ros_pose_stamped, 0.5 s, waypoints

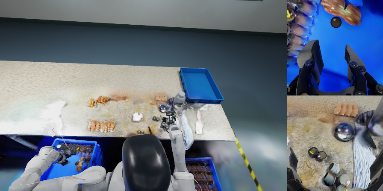R 556 -234 386, 95 16 -27, 17 -99 0, 126. L 173 608 218, 9 -18 -98, -89 -47 1, 39. Camera -54 5 1363, 65 -1 -76, 2 -100 3
right_pose: {position: {x: 0.5563, y: -0.2343, z: 0.3856}, orientation: {x: -0.793, y: -0.066, z: -0.604, w: 0.050}}
right_gripper: {position: 0.1262}
left_pose: {position: {x: 0.1727, y: 0.6077, z: 0.2176}, orientation: {x: 0.852, y: -0.514, z: 0.087, w: 0.056}}
left_gripper: {position: 0.0391}

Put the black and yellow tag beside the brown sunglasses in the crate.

finished: true
